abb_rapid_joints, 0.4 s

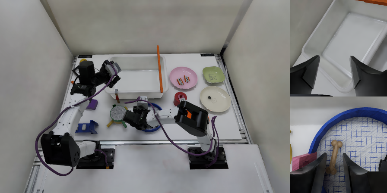R joints 70 117 71 -22 47 61, 238 57 24, 78 0 -63, 0 -100 1, 30. L joints -6 69 59 -13 36 40, 362 183 276, 68 -67 -31, -73 -55 -41, 57. Camera -201 36 959, 52 0 -85, -1 -100 0
T_ROB_R: MoveAbsJ [70.5,116.8,70.6,-21.6,46.8,60.6], vmax, fine, tool0;
T_ROB_R: g_MoveTo 30.1;
T_ROB_L: MoveAbsJ [-6.2,69.2,58.8,-13.2,35.8,40.0], vmax, fine, tool0;
T_ROB_L: g_MoveTo 57.2;

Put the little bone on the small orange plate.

T_ROB_R: MoveAbsJ [70.4,116.8,70.5,-21.5,46.2,60.3], vmax, fine, tool0;
